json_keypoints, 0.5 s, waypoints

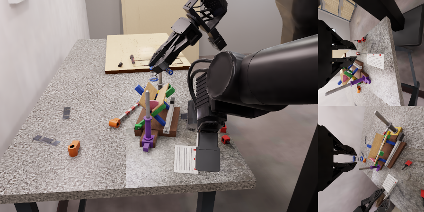R 384 42 230, 61 36 -70, -51 86 0, 25. L 240 144 102, 6 -71 -71, 100 9 0, 25. Camera 242 755 499, 16 -86 -48, -98 -18 0
{"right": {"points": [310.7, -0.9, 314.8, 395.7, 23.1, 230.6, 373.0, 61.5, 230.4]}, "left": {"points": [232.2, 229.0, 186.6, 262.3, 146.4, 101.9, 217.5, 142.2, 102.0]}}

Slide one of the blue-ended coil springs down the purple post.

{"right": {"points": [324.8, 37.9, 321.6, 396.5, 85.3, 237.2, 383.5, 100.5, 237.1]}, "left": {"points": [232.4, 229.0, 186.7, 262.9, 146.5, 101.9, 217.3, 142.2, 102.0]}}
